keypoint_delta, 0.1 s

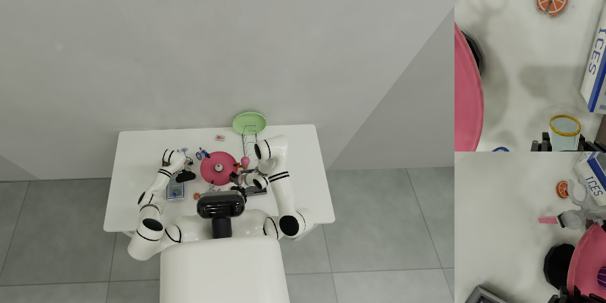R 11 1322 524, -38 86 34, -63 -51 59, 6. L -237 1373 630, 2 95 32, -97 10 -22, 34. Camera 1438, -1 89 46, 100 1 0

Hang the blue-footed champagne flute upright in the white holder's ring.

R500500500496497504504503497 L503474489551500494482503485
